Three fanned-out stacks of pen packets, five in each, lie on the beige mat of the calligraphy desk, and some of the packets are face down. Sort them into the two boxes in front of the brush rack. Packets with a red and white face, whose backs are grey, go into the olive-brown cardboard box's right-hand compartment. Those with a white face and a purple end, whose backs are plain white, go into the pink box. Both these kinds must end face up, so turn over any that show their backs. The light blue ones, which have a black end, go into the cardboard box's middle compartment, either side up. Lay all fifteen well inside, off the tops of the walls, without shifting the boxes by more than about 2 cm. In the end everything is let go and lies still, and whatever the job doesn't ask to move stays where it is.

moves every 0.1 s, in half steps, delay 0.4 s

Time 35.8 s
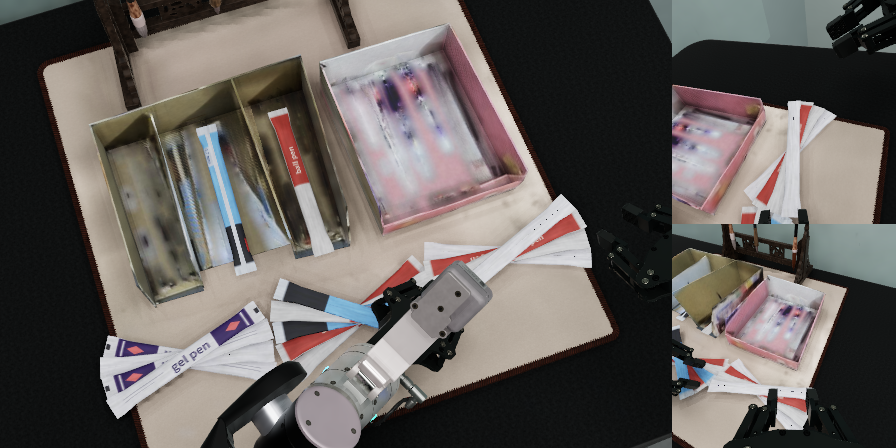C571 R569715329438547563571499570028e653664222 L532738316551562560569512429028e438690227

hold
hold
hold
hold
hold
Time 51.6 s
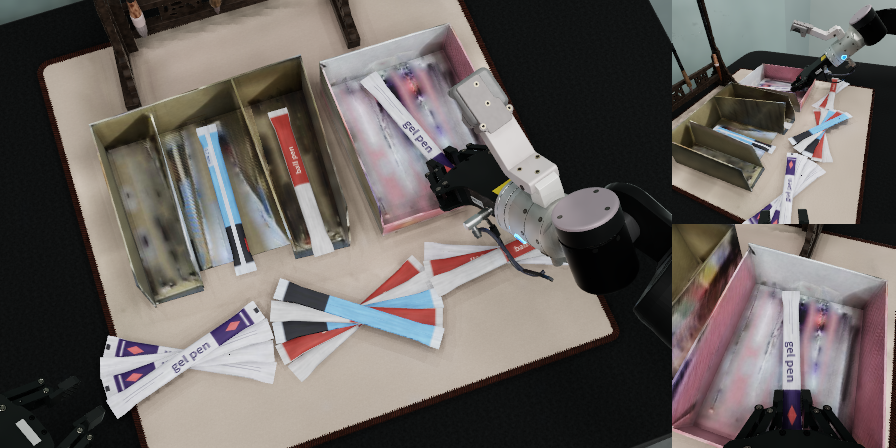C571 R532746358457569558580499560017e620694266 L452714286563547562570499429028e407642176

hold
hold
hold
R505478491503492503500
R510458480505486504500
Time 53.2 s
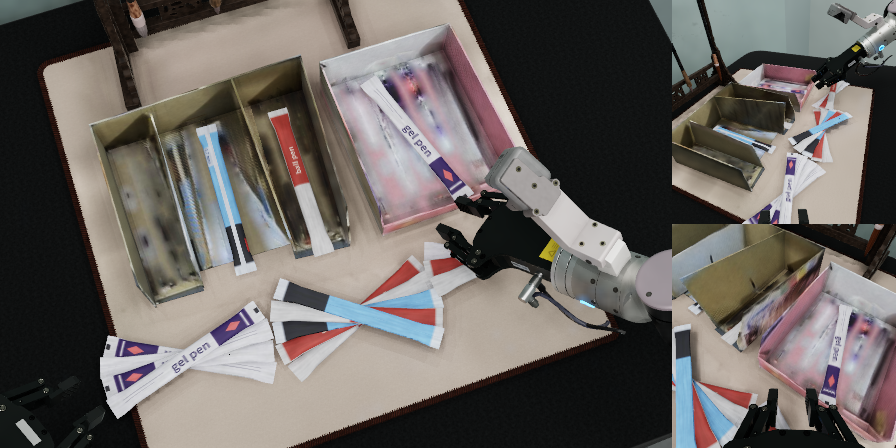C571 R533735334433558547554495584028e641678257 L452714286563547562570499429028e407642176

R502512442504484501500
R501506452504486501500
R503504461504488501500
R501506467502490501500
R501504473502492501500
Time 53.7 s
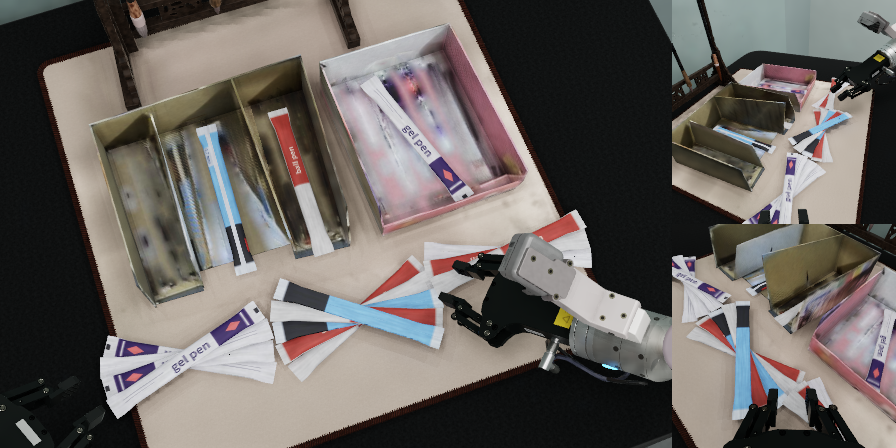C571 R533737319425553539541491591028e647672254 L452714286563547562570499429028e407642176

R500502484
R502502486500496500500
R500500484502494501500
R501500482502494501500
R501500482500494500500
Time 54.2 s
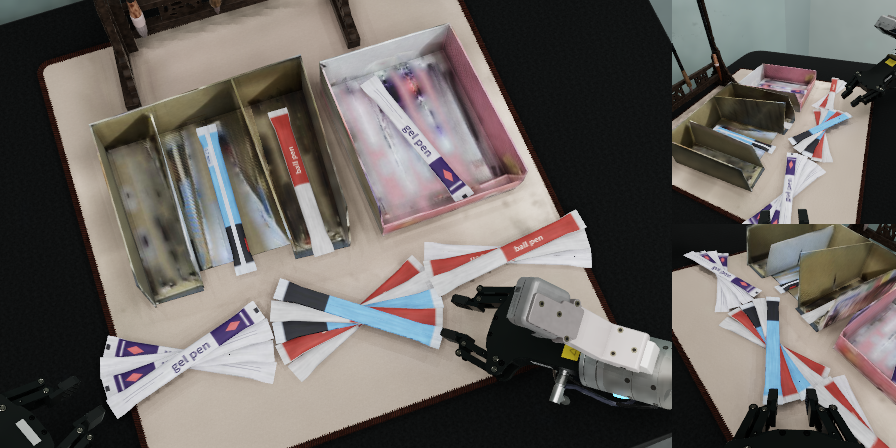C571 R533737312421551534533489594028e649669253 L452714286563547562570499429028e407642176

R501500482502494501500
R501500488
R502504492
hold
hold
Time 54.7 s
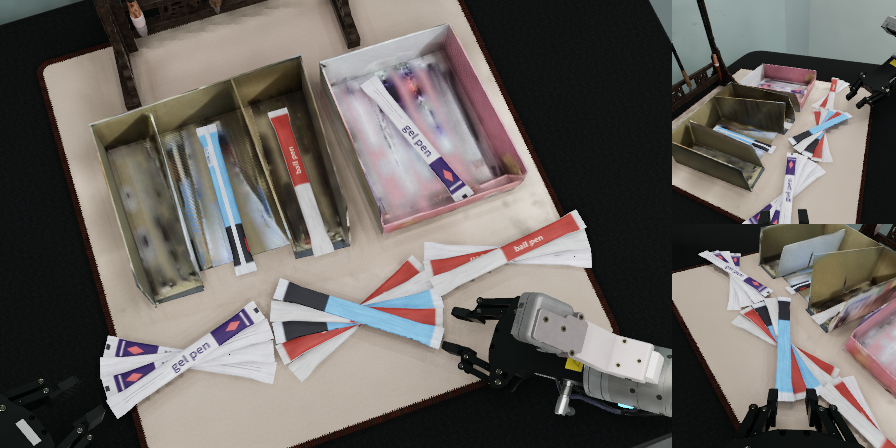C571 R533737308419550531529488595028e649668252 L452714286563547562570499429028e407642176

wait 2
R498506501
R493510502
R486514504
R486518504
R486516504
R489512503
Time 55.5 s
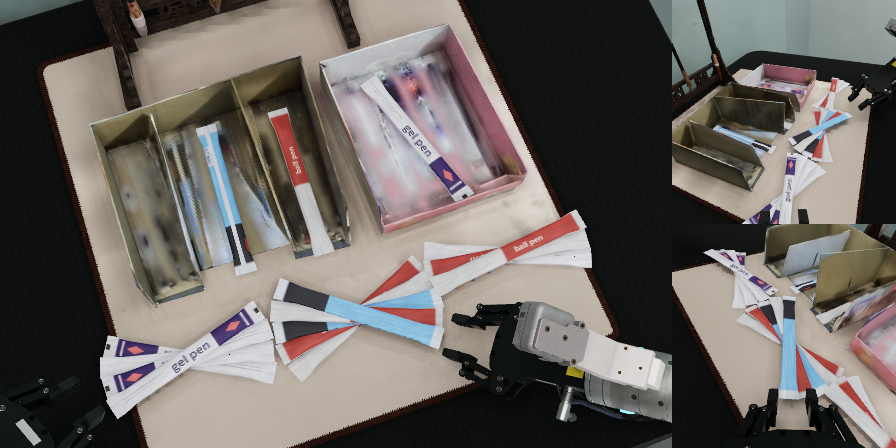C571 R533738307419550531528487595028e649668252 L452714286563547562570499429028e407642176

R491510504
R493512504
R493514502
R494512500
R496510501
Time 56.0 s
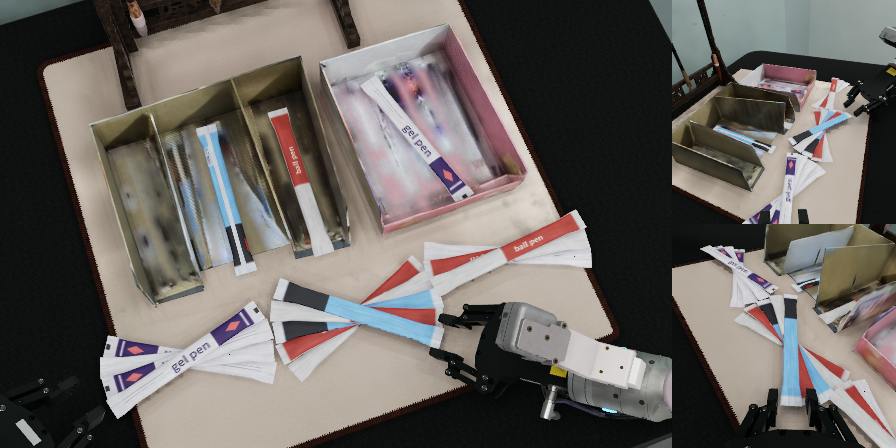C571 R530742308419550531528487595028e647673252 L452714286563547562570499429028e407642176

R498506501498500499495
R498502501498500499495
R498500501499500502492
R498500499499500502492
R498500499500500500492
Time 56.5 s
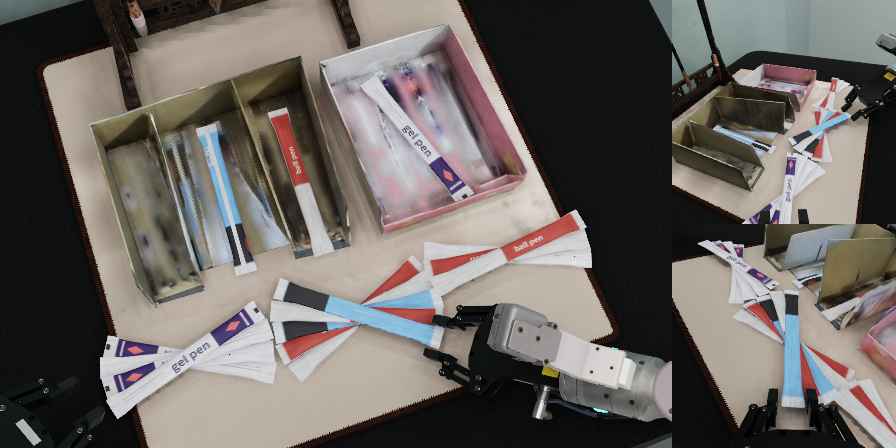C571 R529744308419550531528487595027e645676252 L452714286563547562570499429028e407642176

R498500499500500500492
R498500499500500500492
R500500500500500500495
R500500500500500500495
R500500500500500500506
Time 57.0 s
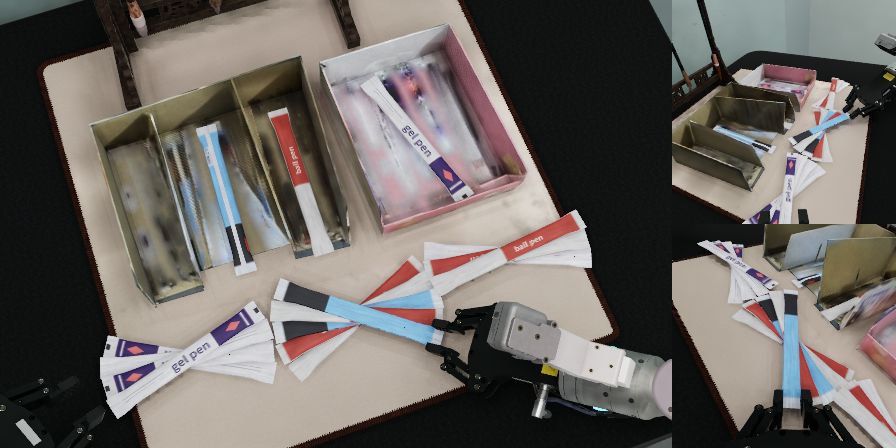C571 R529744309419550531528488595017e645676252 L452714286563547562570499429028e407642176

R481482493501508504500
R464464488500516506500
R443464482501522511500
R433470485501528511500
R443480482499522510500
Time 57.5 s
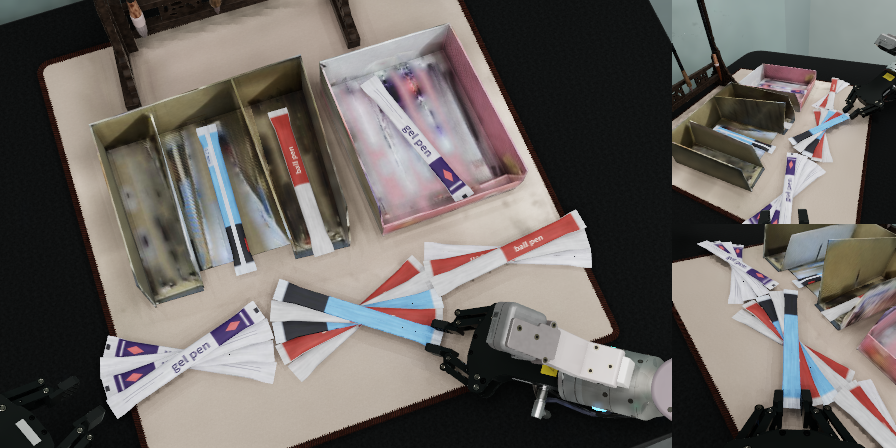C571 R528743309420549533531487594017e644678251 L452714286563547562570499429028e407642176

R440480491501522511500
R435484502501528511500
R445484497499522510500
R446488506498522508500
R441488519500528508500
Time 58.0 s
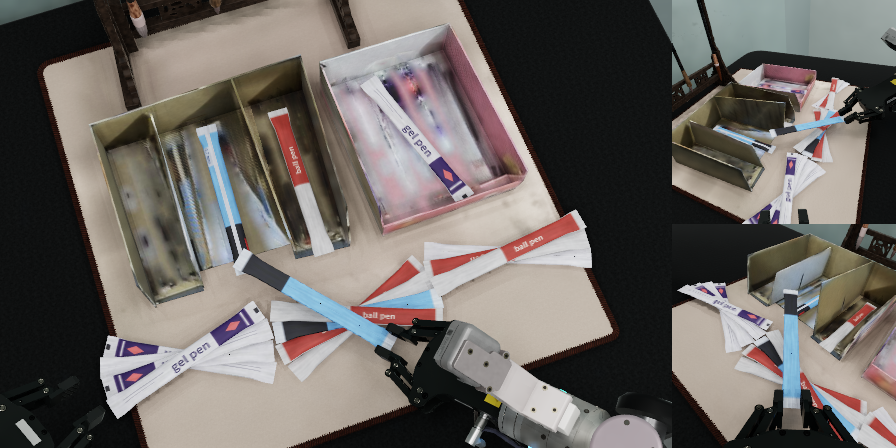C571 R514737307426542552552488584017e636689245 L452714286563547562570499429028e407642176

R446486514500522508500
R448490521500522508500
R445488534502528509500
R448488529500522508500
R459490528500518506500
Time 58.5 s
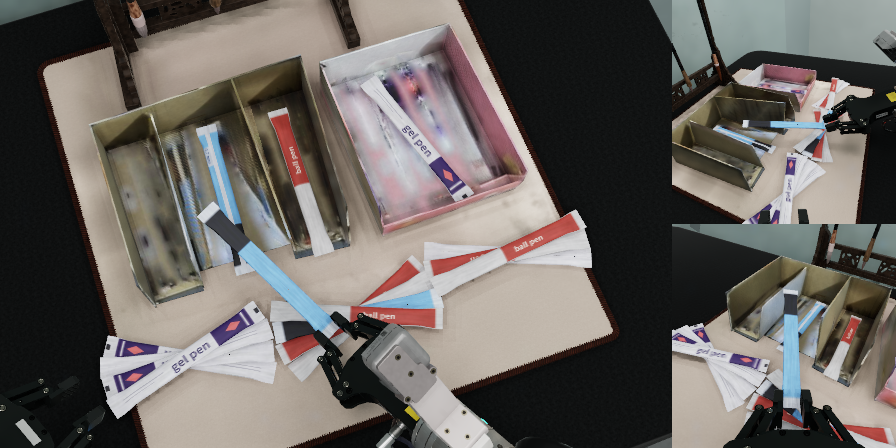C571 R500733309436537567570493571017e618703239 L452714286563547562570499429028e407642176

R468492533501518504500
R470492527501514504500
R476492525501512502500
R484494518501508502500
R489496516499506502500
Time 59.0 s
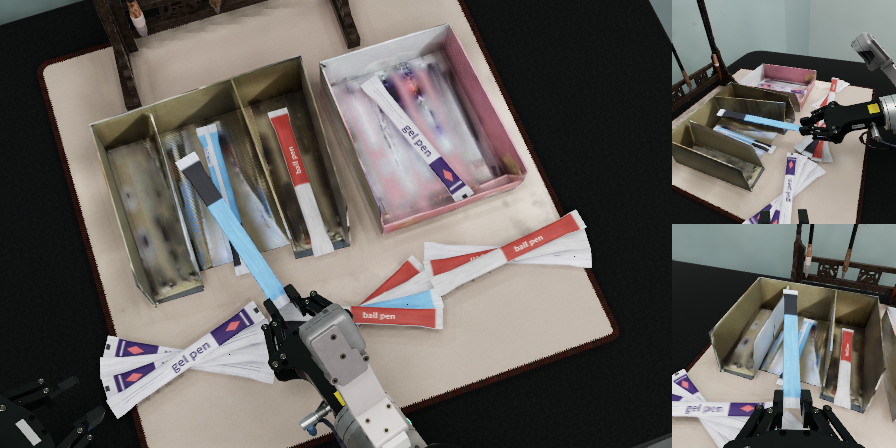C571 R490731316448533578583497556017e601710237 L452714286563547562570499429028e407642176

R493498517499508502500
R493496517501506502500e484500518
R493496517501506502500e489498524
R492496514
R490496512500504500500
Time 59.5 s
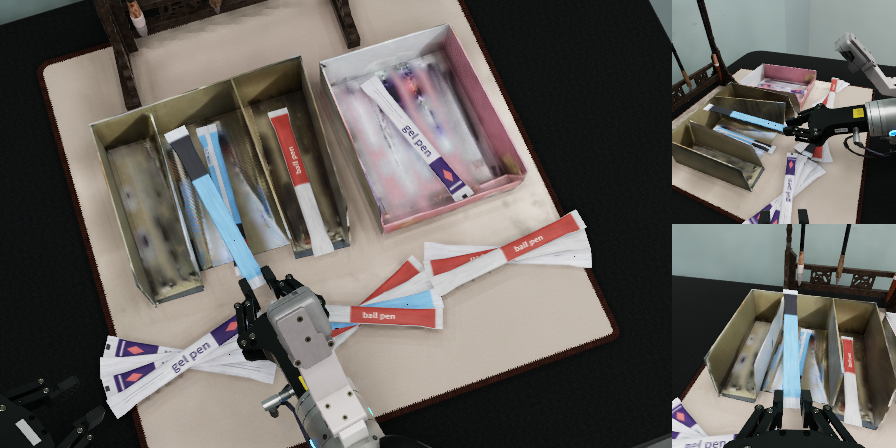C571 R484730321454532583587499549017e590712238 L452714286563547562570499429028e407642176

R495498509
R499500504
Re503498511
Re503498511
hold
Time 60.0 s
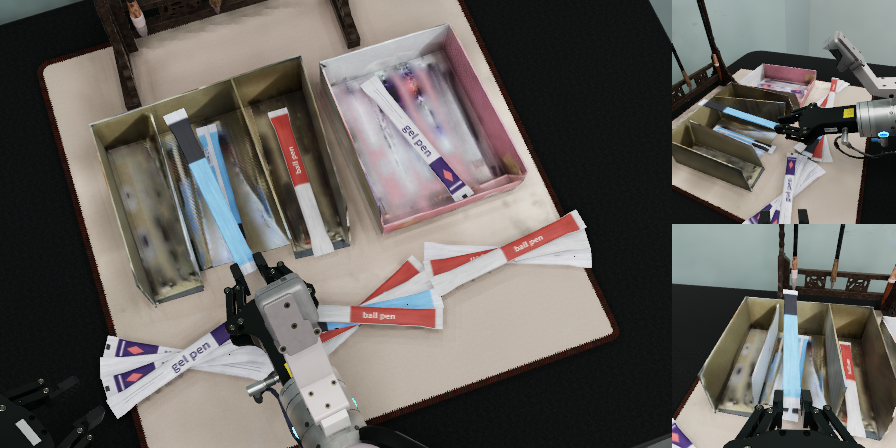C571 R482729323457531584589500546017e587712240 L452714286563547562570499429028e407642176

hold
hold
R501506502498504499500
R501512504494506498500
R495534509485510496500
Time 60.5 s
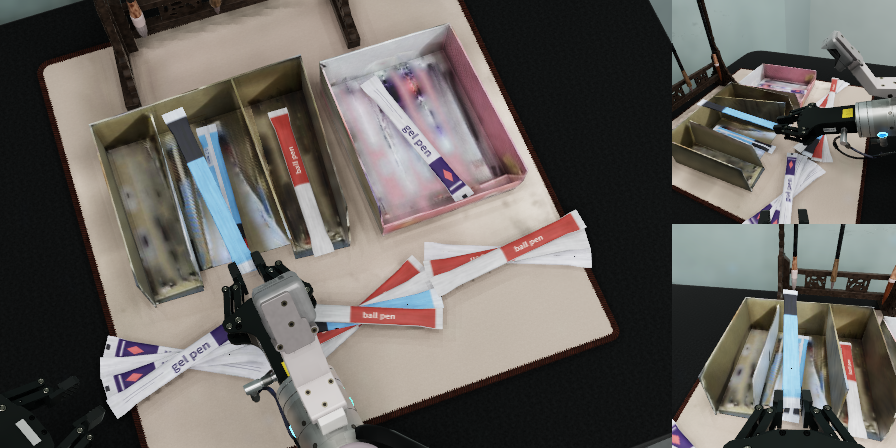C571 R482729324457532585589500545017e586711242 L452714286563547562570499429028e407642176

R496548515479516492500
R494542515481514493500e459494522
R492532512487510496500e472492532
R492522514493506496500
R492520508495506496500
R496516507494504498500
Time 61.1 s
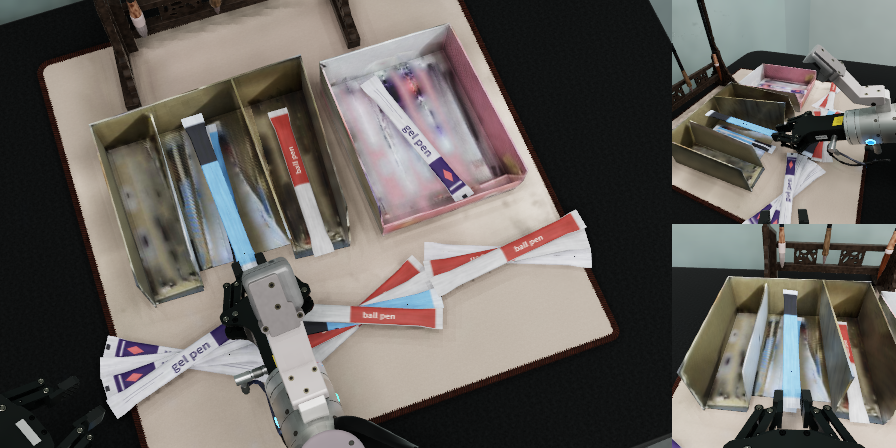C571 R482737326466543584593501537017e580711241 L452714286563547562570499429028e407642176

R496512505496502499500e496494528
R498512506498502499500e499492533
R498510508501502498500
R499508504
R496504501498502499500
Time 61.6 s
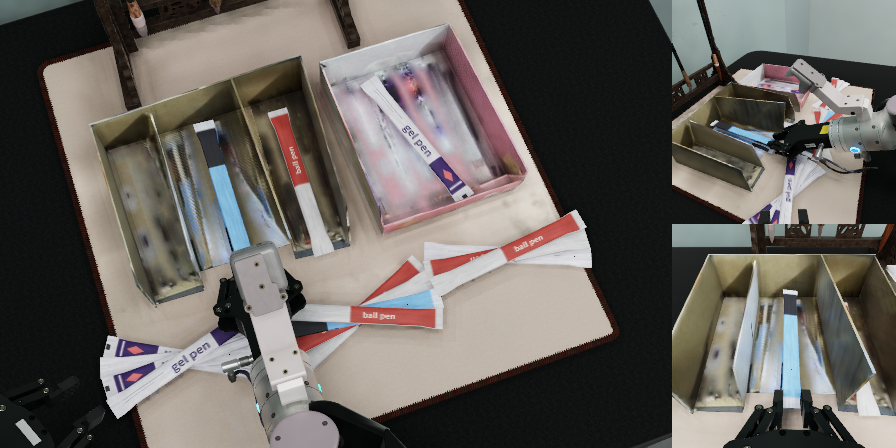C571 R481744328472550582595501531017e575710245 L452714286563547562570499429028e407642176

R496504501e500494523
R498504501498500499514e503494526
R499500504501498498511
R499500502500500500506
hold
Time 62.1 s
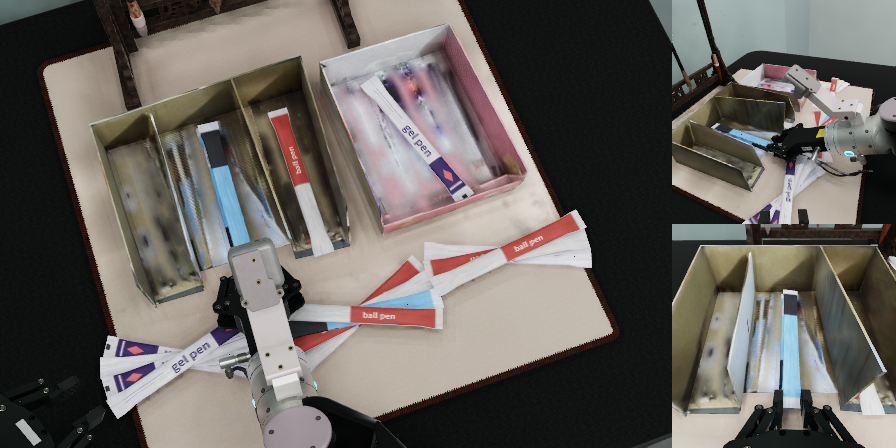C571 R481746329474551582595500530017e574709249 L452714286563547562570499429028e407642176

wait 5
R502490486499490498500
R503480474497480495500
R502478469495472495500
R499480468496466493500
R497484472496464493500
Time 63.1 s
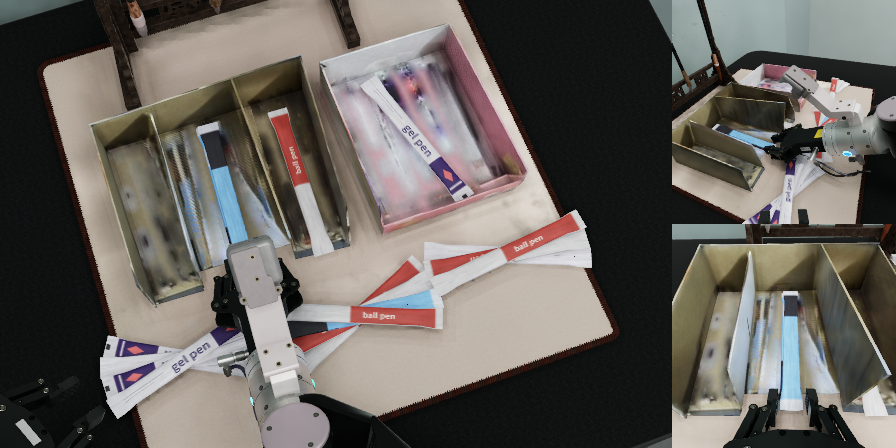C571 R481745328472552581595500532028e577708252 L452714286563547562570499429028e407642176

R496486478496462493500e552482544
R498486485496462491500e549478549
R497486487498464491500
R495488488496464493500
R497492489496464493500
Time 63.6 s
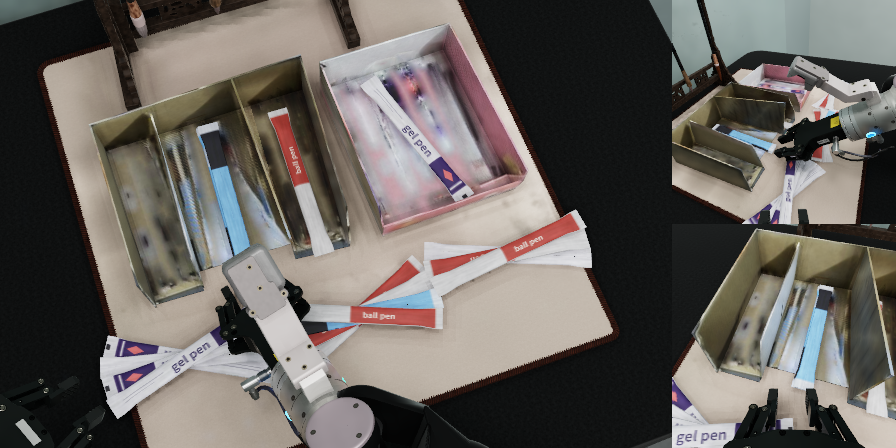C571 R480742321455558568582497557028e588707257 L452714286563547562570499429028e407642176

R500490494498464491500
R498494491496464491500
R497492495496464491500
R499494496496464491500
R501496498496464491500
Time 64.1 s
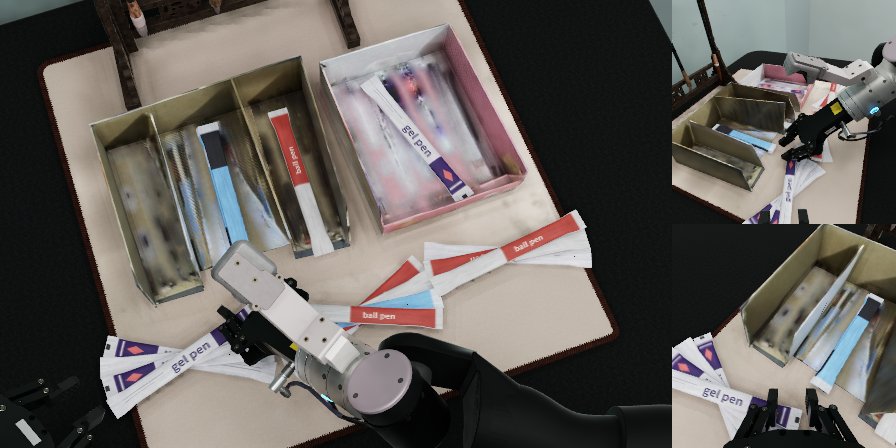C571 R479740316438565544555495583028e598699270 L452714286563547562570499429028e407642176

R500498500496464491500
R501498502498464491500
R501496502498464491500
R501498502496464491500
R499498504496466491500
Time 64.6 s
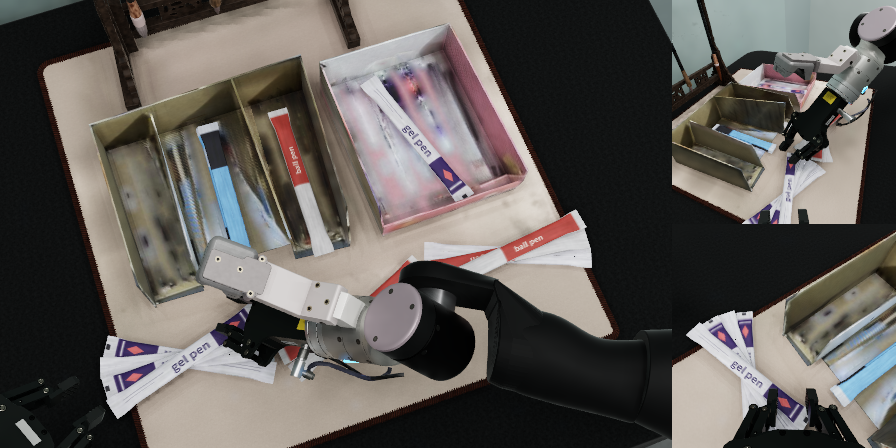C571 R477739312432571520526497596028e601689282 L452714286563547562570499429028e407642176

R498498501498466491500
R498496499498464491500
R498498501496464491500
R497498503496464491500
R498500501496464491500
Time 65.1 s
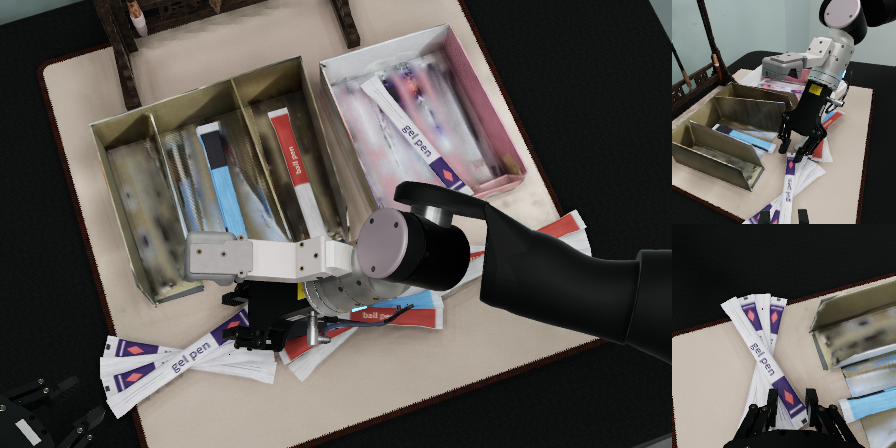C571 R477739311436577492489502599028e595675294 L452714286563547562570499429028e407642176

R499500502496464493500
R499500502498468493500
R499500504498470491500
R498500501498476493500
R497500503499484496500
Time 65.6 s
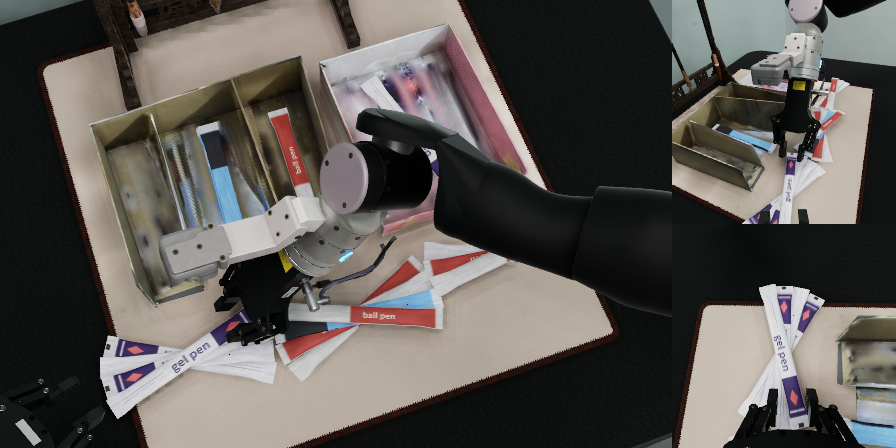C571 R478739309449580468456508589028e583666299 L452714286563547562570499429028e407642176

R499502502499492498500
hold
hold
R499500496
R499500496
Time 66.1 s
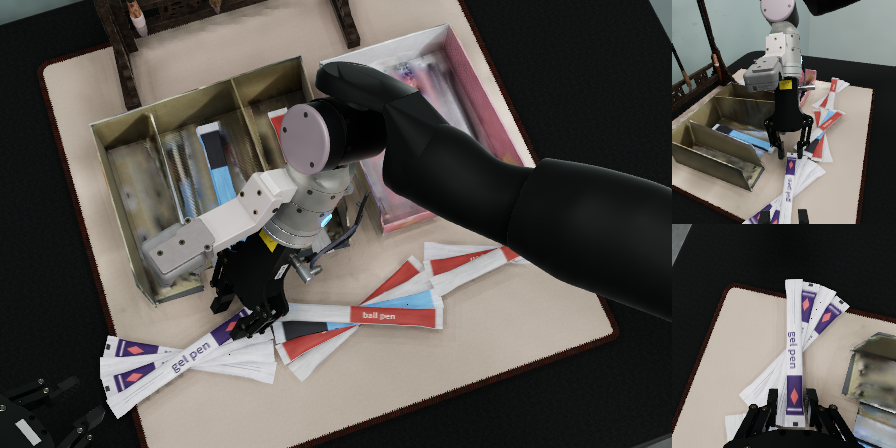C571 R478739310459581458441512580028e572662299 L452714286563547562570499429028e407642176

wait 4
R499502498
R499504498
R495514496
R491522495
R491522493
R495514496
R496512499e494494500
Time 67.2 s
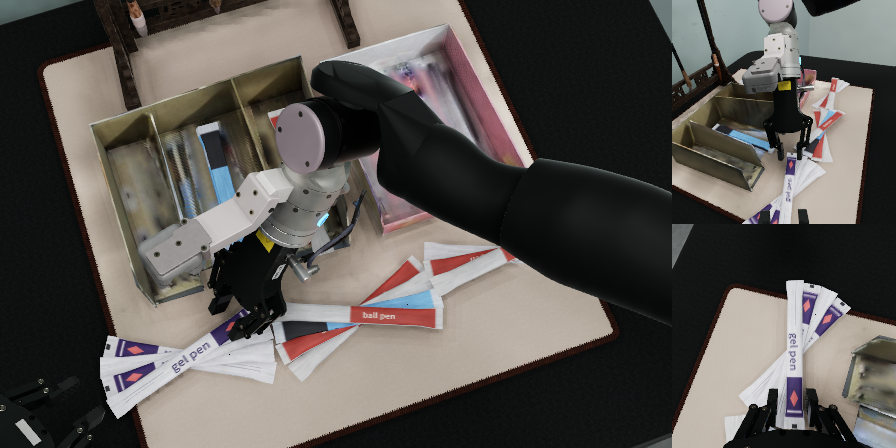C571 R477740309460581457441512580028e570663299 L452714286563547562570499429028e407642176

R494514498e492494500
R498516501
R496510501
R498510499
R500508500500502500495
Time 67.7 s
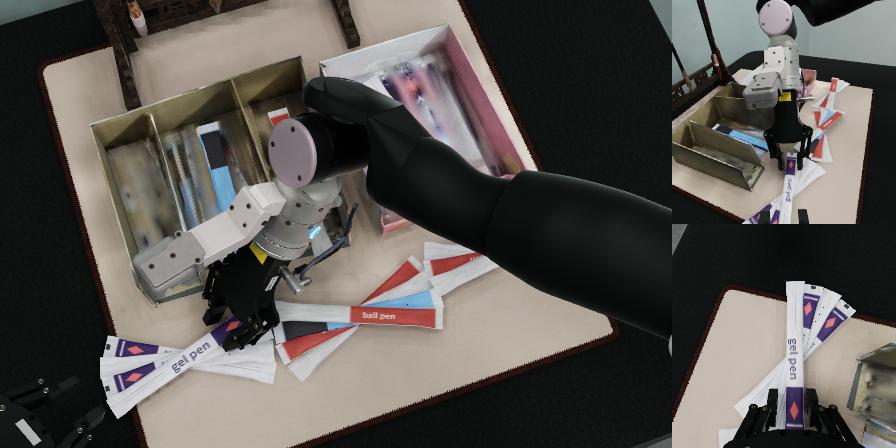C571 R475744308460581457441513579028e567664298 L452714286563547562570499429028e407642176

R499504502500502500495
R499502502500500500492
R499502502500500500492
R500502500500500500492
R502502501500500500492
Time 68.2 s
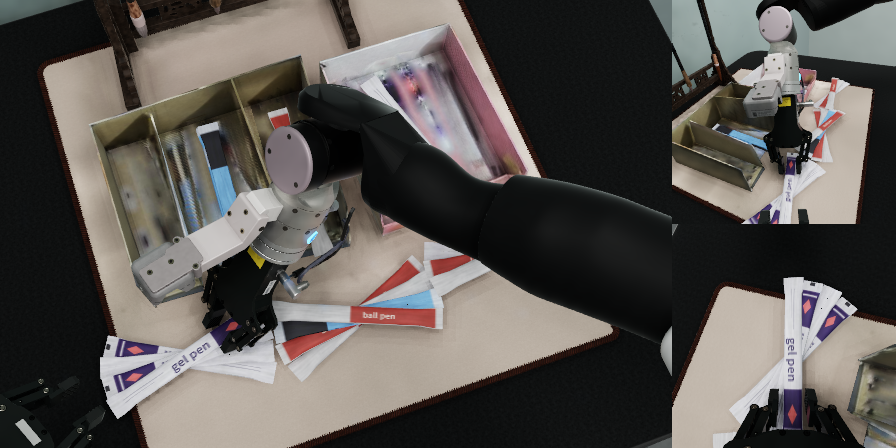C571 R475746308460581458441512580025e566664297 L452714286563547562570499429028e407642176

R502500501500500500492
R500500500500500500495
R500500500500500500506
R499500502
R501484502502510501500
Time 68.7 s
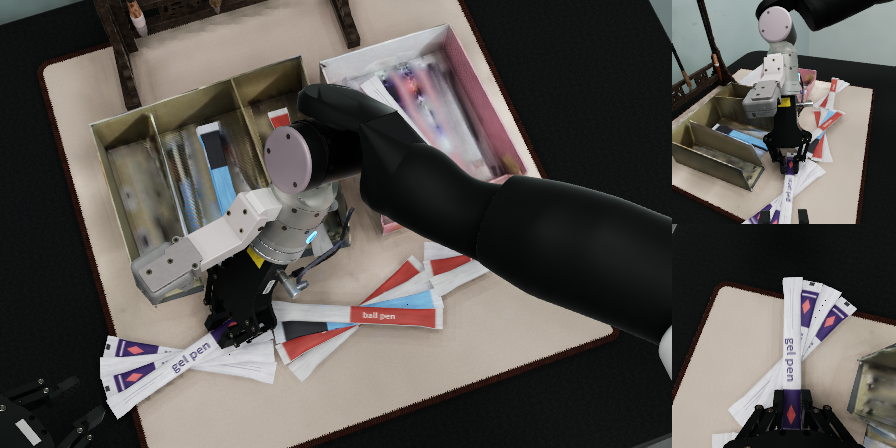C571 R475746308460581458441513580017e566664297 L452714286563547562570499429028e407642176

R501466502504520501500
R509440511504530501500
R514426516504536501500
R524422525504536501500
R530424527504536501500
